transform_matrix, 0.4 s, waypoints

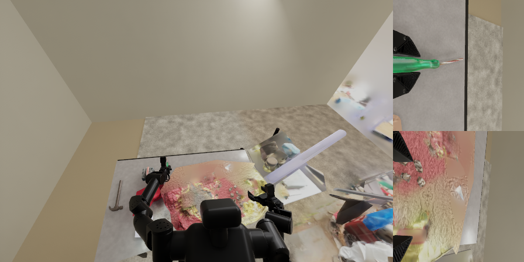R 369 -329 177, 77 24 -60, 28 -96 -2, 103. L 667 360 19, 70 6 -71, 8 -100 0, 23. Camera -117 77 1276, 71 0 -71, -1 -100 -1
right matrix: 0.579 0.283 0.765 0.369 0.157 -0.959 0.236 -0.329 0.800 -0.016 -0.599 0.177; gripper: 0.103
left matrix: 0.706 0.080 0.704 0.667 0.056 -0.997 0.057 0.360 0.706 -0.001 -0.708 0.019; gripper: 0.023

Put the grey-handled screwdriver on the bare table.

left matrix: 0.705 0.080 0.704 0.667 0.056 -0.997 0.058 0.360 0.707 -0.001 -0.708 0.019; gripper: 0.040
